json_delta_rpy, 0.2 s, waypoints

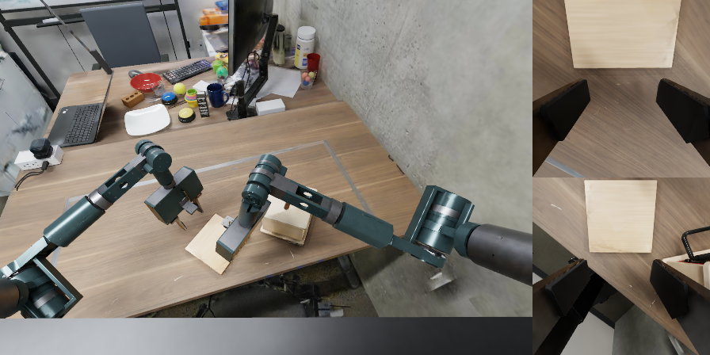R 394 74 136, 12 20 -97, 84 -55 0, 64. L 500 237 75, -11 -17 -98, -83 55 0, 67. Base. Camera 106 -1 791, 61 0 -79, 0 -100 0

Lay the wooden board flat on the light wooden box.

{"right": {"position": {"x": -1.5, "y": 0.1, "z": -9.9}, "rotation": {"roll": -0.4, "pitch": 0.4, "yaw": 0.2}, "grip": 0.79}, "left": {"position": {"x": -0.3, "y": -1.1, "z": -2.3}, "rotation": {"roll": -0.1, "pitch": -0.1, "yaw": 0.0}, "grip": 0.84}}
